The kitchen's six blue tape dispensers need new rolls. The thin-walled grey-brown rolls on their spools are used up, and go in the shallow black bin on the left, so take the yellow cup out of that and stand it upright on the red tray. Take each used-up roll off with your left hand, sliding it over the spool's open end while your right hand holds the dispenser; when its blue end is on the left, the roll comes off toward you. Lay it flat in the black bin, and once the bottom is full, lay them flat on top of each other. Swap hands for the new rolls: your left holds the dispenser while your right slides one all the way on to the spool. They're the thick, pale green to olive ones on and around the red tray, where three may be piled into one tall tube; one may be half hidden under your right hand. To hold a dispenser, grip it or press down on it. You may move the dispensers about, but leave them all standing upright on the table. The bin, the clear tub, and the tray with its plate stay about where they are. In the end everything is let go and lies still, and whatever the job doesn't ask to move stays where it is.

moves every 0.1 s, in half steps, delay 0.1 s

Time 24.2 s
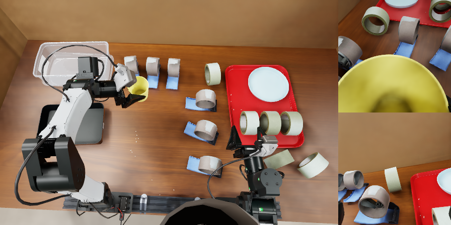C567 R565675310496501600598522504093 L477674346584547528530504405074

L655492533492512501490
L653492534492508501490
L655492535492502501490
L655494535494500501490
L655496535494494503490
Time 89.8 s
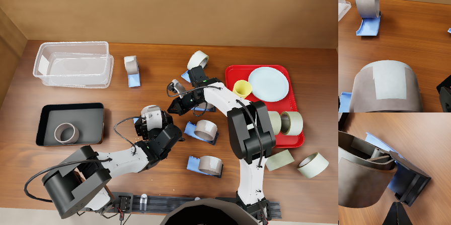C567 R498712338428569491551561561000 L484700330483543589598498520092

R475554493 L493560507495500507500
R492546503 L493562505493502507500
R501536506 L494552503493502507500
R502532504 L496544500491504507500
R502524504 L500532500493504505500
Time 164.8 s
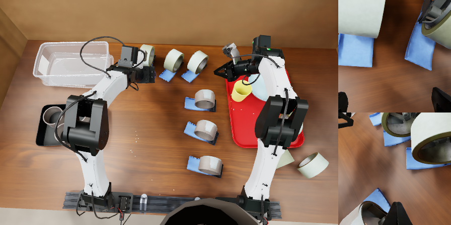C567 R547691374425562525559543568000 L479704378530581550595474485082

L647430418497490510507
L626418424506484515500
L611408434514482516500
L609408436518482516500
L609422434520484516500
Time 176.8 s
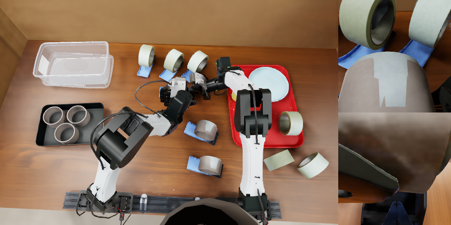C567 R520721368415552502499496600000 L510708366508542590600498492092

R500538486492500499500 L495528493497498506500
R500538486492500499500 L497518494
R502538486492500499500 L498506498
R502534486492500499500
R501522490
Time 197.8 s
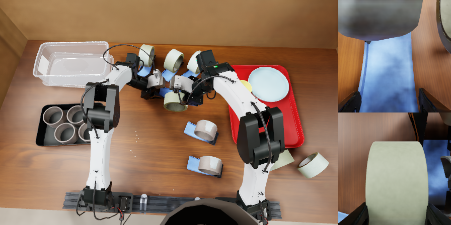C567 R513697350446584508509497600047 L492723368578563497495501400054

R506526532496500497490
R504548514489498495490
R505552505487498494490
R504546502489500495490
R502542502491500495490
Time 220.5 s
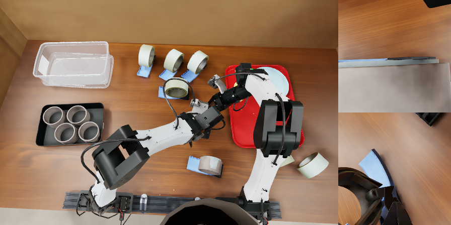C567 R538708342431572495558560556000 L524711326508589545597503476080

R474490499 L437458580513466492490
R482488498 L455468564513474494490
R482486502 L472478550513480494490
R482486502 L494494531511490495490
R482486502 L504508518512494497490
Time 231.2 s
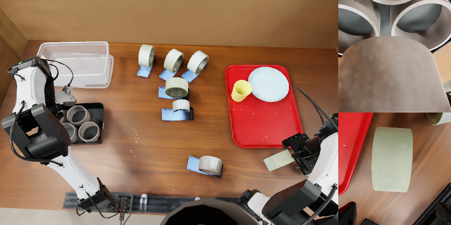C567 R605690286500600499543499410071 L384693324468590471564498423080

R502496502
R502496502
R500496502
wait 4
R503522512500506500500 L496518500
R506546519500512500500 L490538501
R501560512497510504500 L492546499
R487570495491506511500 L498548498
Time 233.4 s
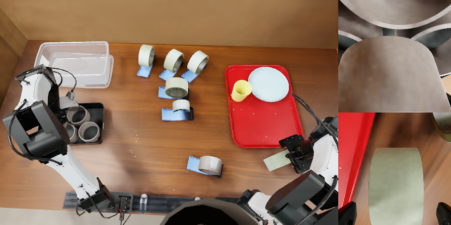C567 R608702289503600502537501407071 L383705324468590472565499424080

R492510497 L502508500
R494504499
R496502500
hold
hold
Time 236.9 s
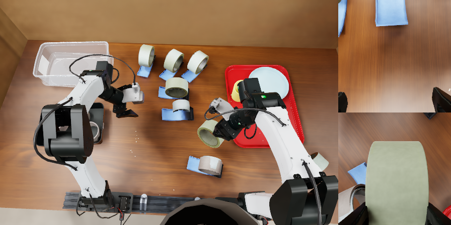C567 R543688311461592502559523578047 L468707342561579501499501400079

R369476536538410530490 L594528495492508453500
R383482545539424525490 L562512493492502471500
R397490549541438523490 L541500493492498483500
R431502549534462516490 L528492495495498489500
R457514546526480511490 L518490496495498491500
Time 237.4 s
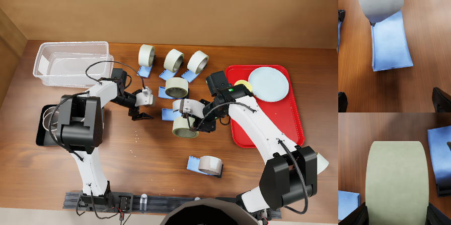C567 R520691319451587499510507599047 L482714342575566497494502400079

R482530532513494508490 L514490496497500492500
R496550515503500506490 L514490496497500492500
R502548498494500503490 L512490497497500492500
R504530498494500503490 L512490497497500492500
R500506504 L512492499
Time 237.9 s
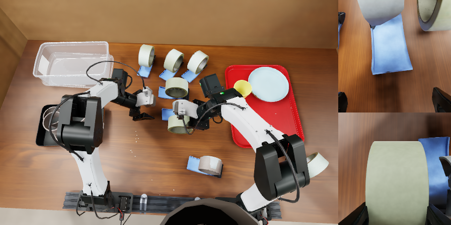C567 R517700324449586502504500600047 L483714342576565497495501400079

R499496506501502506490 L508494499
R498494504501502506490 L504496500
R498494504
R498492504
R498492504
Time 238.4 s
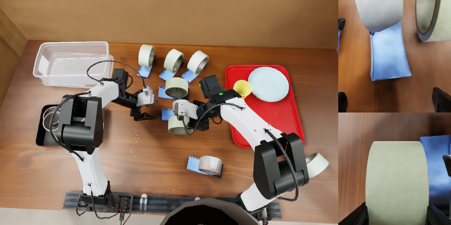C567 R517701324449586502504499600047 L484713341578563496495500400079

R498492504
R498492504
R498494502
R498494502
R500496502
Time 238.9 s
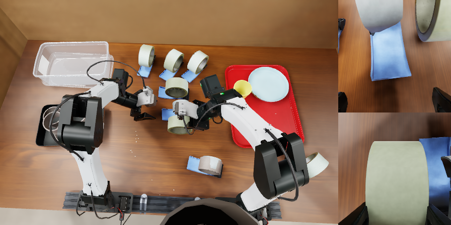C567 R517700324448585502504500600047 L484713341578563496495500400079

R500496502
R500496502
hold
hold
R500496502
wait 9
L518520498500492500500
L536540496500486500500
L546552478492484501500
L545548470484484502500
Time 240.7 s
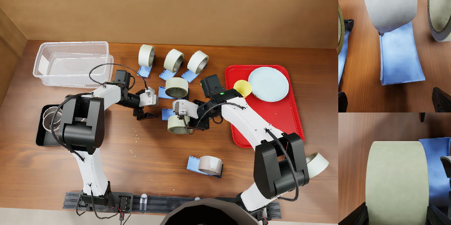C567 R517700324447585502504500600047 L487716343578562502498507400079

L536540480484488502500
L533536486486492504500
L523534487486494504500
L516532484488496503500
L506524487490496503500
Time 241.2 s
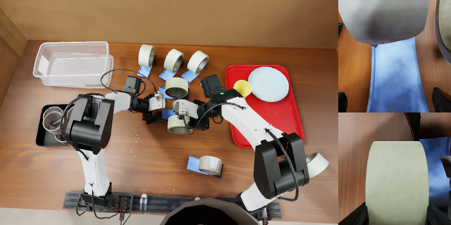C567 R517700324447585502504500600047 L495722342578562504502503400079

L503518488492498503500
L500516486494498503500
L501516488
L500516486
L500514486
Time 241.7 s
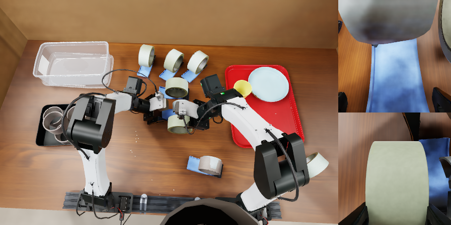C567 R517700324447585503504500600047 L496723342578562504503502400079

L501512488
L501508494
L500504498498500500460
L500502498500500500460
L500500500500500500460
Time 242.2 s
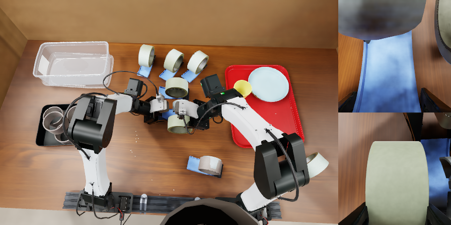C567 R517700324447585503504500600047 L496724341578563503504500400056

L500500500500500500460
L500500500500500500460
L500500500500500500460
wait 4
R504498514500496498490
R507496527500494498490
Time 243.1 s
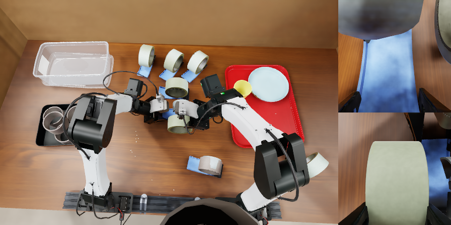C567 R517699324447585503504500600047 L496724341578563503504500400054

R508500533500492498490
R509516525496490497490
R505526511493490495490
R503526508496492497490
R500524502496494497490
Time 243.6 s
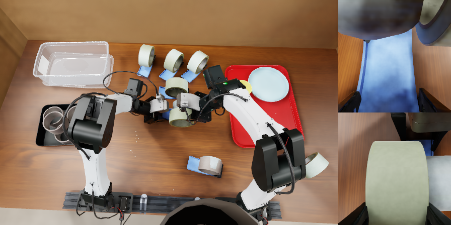C567 R519695330448585503503498600047 L496724341578563503504500400054

R502526498494494497490
R502528498494496497490
R502528498494496497490
R502528498494496497490
R502522498
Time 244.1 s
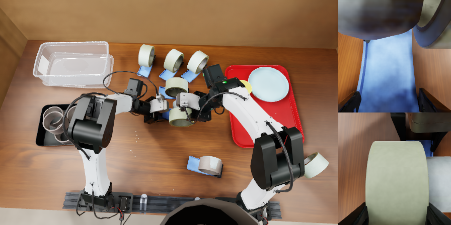C567 R518697331448585502501499600047 L496724341578563503504500400054

R502512498
R500504500
hold
hold
hold
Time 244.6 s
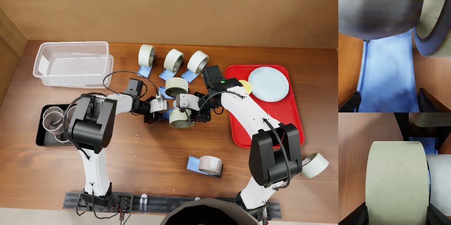C567 R519699330449586500500500600047 L496724341578563503504500400054

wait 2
R501500506
R501502512
R502502514
R502502514502500500490
R500500516504500500490
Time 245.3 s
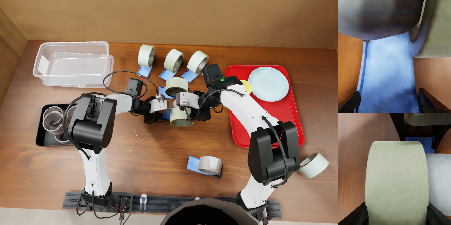C567 R519699332449586500500500600047 L496724341578563503504500400054

R500500518506500499490
R500500516
R500500518506500501490
R501500522508500501490
R499500524510500501490
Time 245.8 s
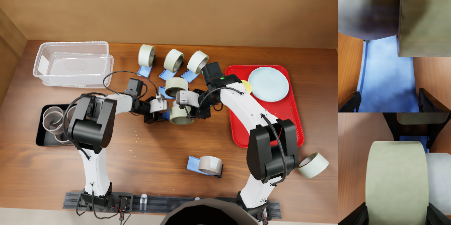C567 R519699335449586501500498600047 L496724341578563503504500400054

R499498524510500501490
R498498518508500501490
R500498518506500501490
R498500520
R499500524
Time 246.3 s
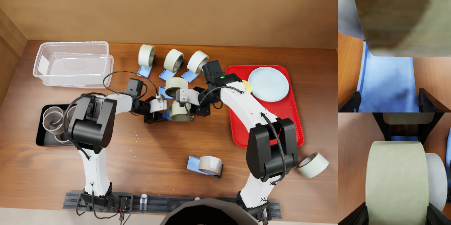C567 R519699338449586504500495600047 L496724341578563503504500400054

R499500524
R499498522
R500498520
R501498522
R501496526
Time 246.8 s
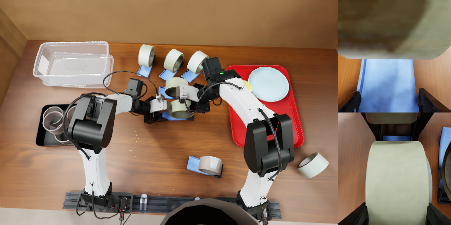C567 R519699341449586504500495600047 L496724341578563503504500400054

R502496530
R502494532508500501490
R502492536510500501490
R503490538510500501490
R502488536512500501490
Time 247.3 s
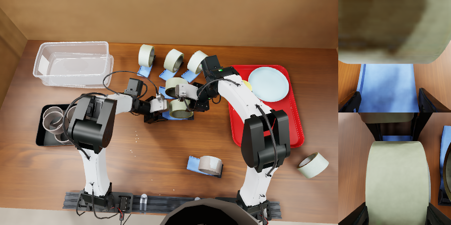C567 R518701342449586501500499600047 L496724341578563504504500400054

R500500500500500500490
R500500500
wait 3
L502500498500500500490
R502500502500500500521
R502500502500500500520
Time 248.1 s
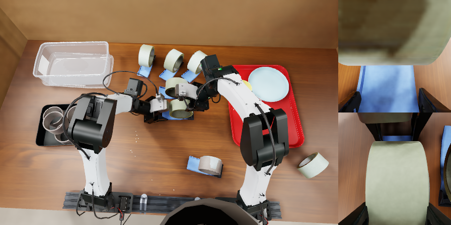C567 R518701342449586500499500600048 L496724341578563504504501400054

R500500502500500500517
hold
hold
hold
hold
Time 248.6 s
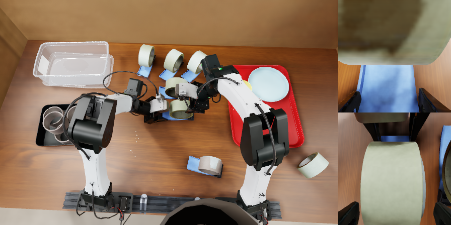C567 R518701343449586500500500600066 L496724341578563503504501400054

hold
R516476498
R530452498
R542434499502502502500 L500500500498498500525
R542426501506502503500 L500500500498500500525
R548424482511514509500 L500500500498500500521
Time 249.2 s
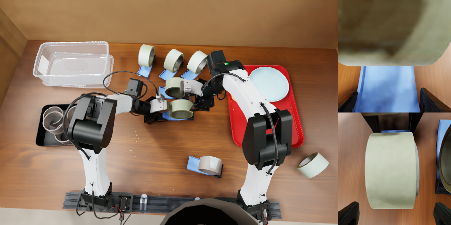C567 R523696343450587498501503600066 L496725340578563502504499400067

R552420467518526514500 L499494510
R576422428521550526500 L475470513
R593432402520572536500 L453448512504496500500
R595448390510582545500 L444428517508498499500
R583460391503584554500 L443414525516498496500
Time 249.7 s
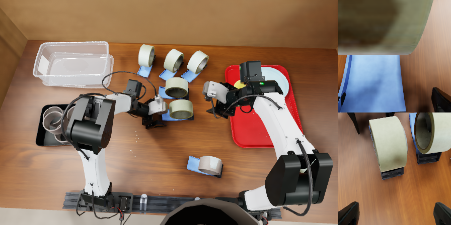C567 R541682334445578530529485594066 L493724336576565498504492400078

R565482405485578562460 L458410521516496496500
R554496413470574570460 L469412512512494499500
R536506431457566574460 L493416475493480505500
R521512441449560577473 L509422444475466511500
R506520447441556576487 L533430407454448522500
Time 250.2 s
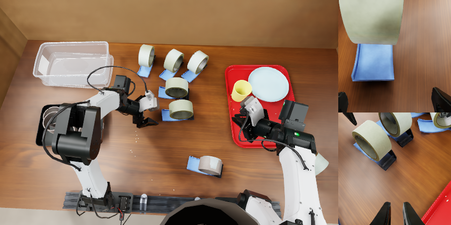C567 R558678318445562556575508565006 L486711333575567501511489401078

R500524450438556572500 L556438384441438529500
R490528455434554567500 L579444386442432539515
R485534460429554563500 L590448398448428549515
R474544467422546558500 L594452410460422553507
R468552472418540554500 L596446426472418554500
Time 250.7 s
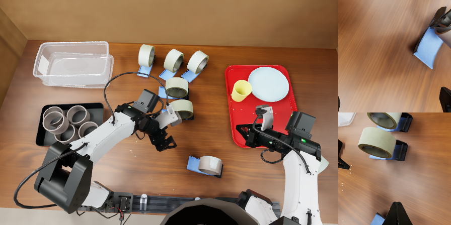C567 R560682311440560553579556525000 L503700304555583492541465416092

R467554480425530547500 L597436438492412549500
R466548484436520540500 L600434442503408544500
R472532487455512528500 L597454440513406541500
R476518489470506520500 L594470442521406538500
R483504490485504512500 L582488458531416526500
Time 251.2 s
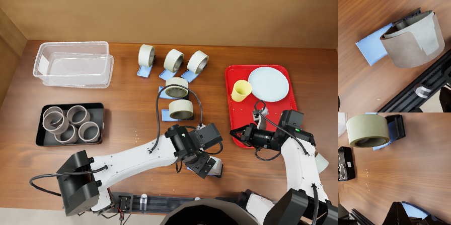C567 R556691309433564538564576486000 L525690280522598500579482441092

R485498494493502509500 L573500471540426517500
R485496494495500507500 L548514496539444507500
R485496494497500506500 L534524514536458498500
R487496494497500506500 L514518535525472493500
R489496493 L505516544515482494500
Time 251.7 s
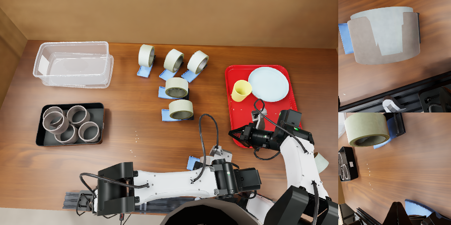C567 R555691309432563536561577482000 L537695270506598521594501467092

R493498495 L494512535510490499500
R495500495 L497504527506494501500
R497500494 L497500523506496501500
R497502494 L499498522506496499500
R498502496 L498498520506496499500
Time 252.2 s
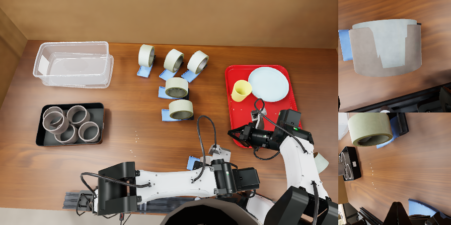C567 R554690309431562536560578481000 L537696272507597524596500470092

R498504496 L498498520506496499500
R500506496 L500498518506496499500
R500504496 L501500512
L501500506
hold
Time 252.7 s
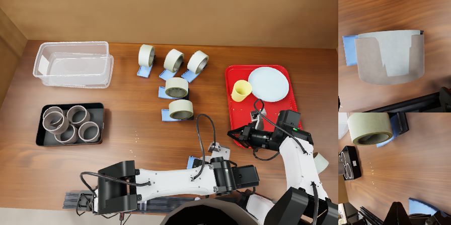C567 R554691308430562536560578481000 L537696275507596526596501472092

hold
hold
hold
L505518507498498500500
L510536515496496500500
L506548517
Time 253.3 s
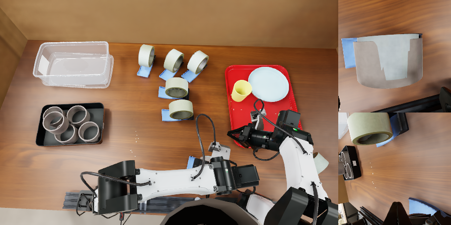C567 R554691308430562536560578481000 L538697276508596527596500473092

L499554512
L501548506
L500546504
L500544504
L500544504496504502500
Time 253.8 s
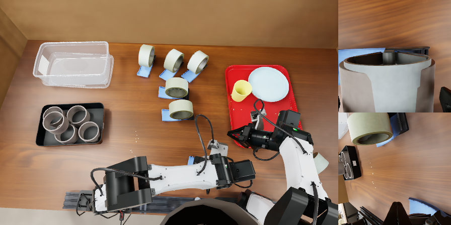C567 R554691308430562536560578481000 L539707280507596527597500476092

L500536500496504502500
L500528498496506502500
L500516496496506502500
L500510496496506502500
L501506494496504502500
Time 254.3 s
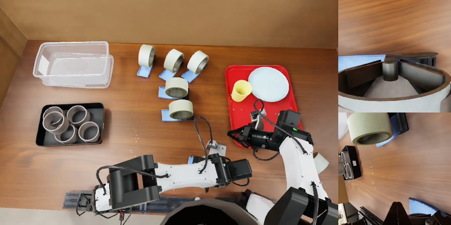C567 R554691308430562536560578481000 L539712281507596528597500476092

L501506494496504502500
L501504494496504502500
L501502494
L501500494
L501500494
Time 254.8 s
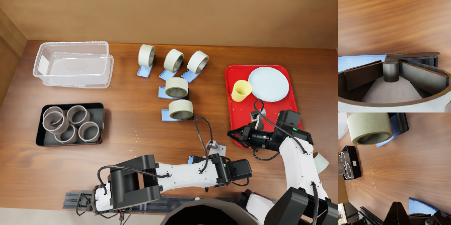C567 R554691308430562536560578481000 L539713281506596527597501475092

L503500496
L504498498
L504498500
L506496499
L506494501
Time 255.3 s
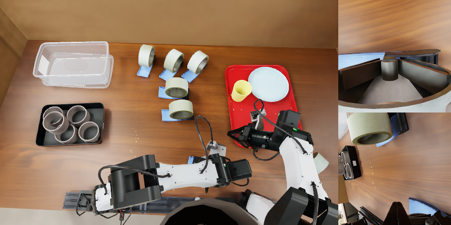C567 R554691308430562536560578481000 L539714280506596526597501474092

L504494502
L504496500
hold
hold
L500498500500500498460
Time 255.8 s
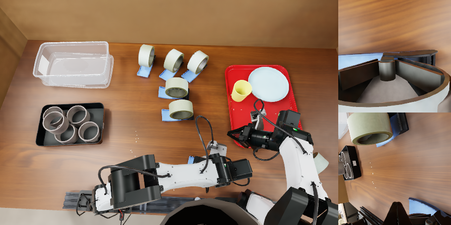C567 R554691308430562536560578481000 L539713280506596526597500474092

L500500500500500498460
L498500500500500500460
L496500500500500500460
L498500500500500500460
L498500500500500500460
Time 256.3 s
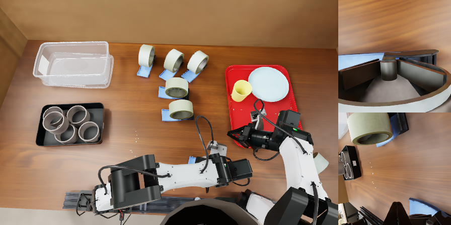C567 R554691308430562536560578481000 L539713280506596526597500474080

L494474501
L492448503
R498492516509494477500 L490436517502498498490
R496484531519488455500 L492430535503494490490
R477498539521476455500 L472446566505490487490
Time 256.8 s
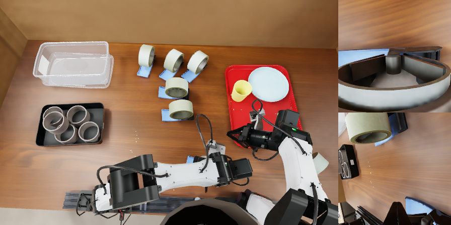C567 R553691308433565535564575484000 L536710281501597525597505475080

R465512545517470462500 L450462587505488489490
R438556536497462494500 L429476591505488493490
R415588530480454521500 L426484590505490495490
R414588525478462533500 L432484583505492495490
R416560524487474540500 L434482583505494495490
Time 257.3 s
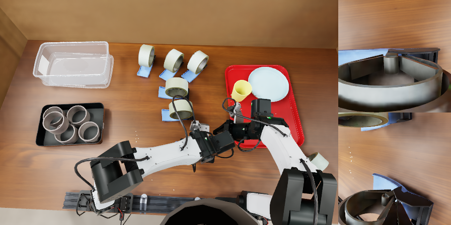C567 R541703312432572516572569499000 L524707298501597526599503486080

R441518525501488528500 L435484578505494495490
R458498517506496515500 L437486576506494497490
R475488513505500507500 L453494558506498497490
R484492504 L467502542505500495490
R490492503 L486514518503502496490
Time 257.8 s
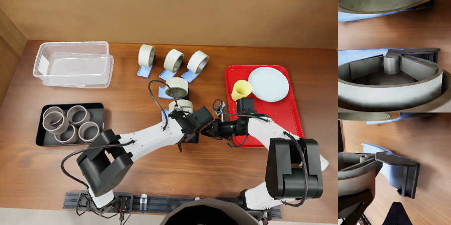C567 R533709315424564509565576503000 L511708314499596527600503494080

R490492503 L496524502
R490492503 L502522498
R490492503 L500520496
R492494503 L499516494
R496494502 L497512494
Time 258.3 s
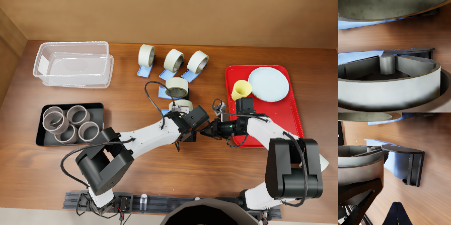C567 R532709315423563509564577502000 L510711315501596528600501493080

R498496500 L498510496
L498510496
L500510496
L500510496
L498508496
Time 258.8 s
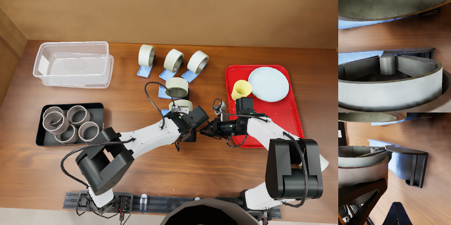C567 R532708315422562509563578503000 L510712315501596529600501493080

L498508498
L500506498
hold
hold
hold
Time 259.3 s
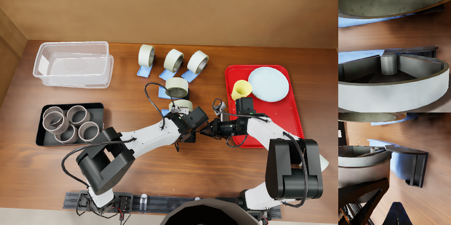C567 R532708315422562509563578503000 L510713315501596528600501493080

hold
L500500500500502500514
L500500500500502500514
L500500500500500500512
hold
hold
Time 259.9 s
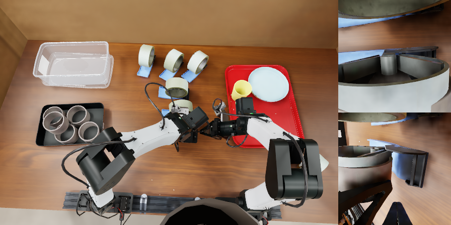C567 R532708315422562509563578503000 L510713315501596528600501493092

hold
L502498500516500498500
L502496500532500498500
L496492497538500501500
L495474505542498499500
L496464515544494497500
